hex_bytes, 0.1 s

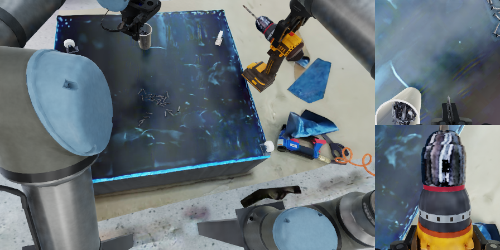R 348 513 536, 0 100 0, 78 0 62, 62. L -130 618 614, 0 100 0, -56 0 -83, 3. Camera 745, 8 91 41, 100 -9 0

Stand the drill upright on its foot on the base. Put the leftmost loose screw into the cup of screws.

8B36D47D68067F67F179E7AE7397D3800800800FF5
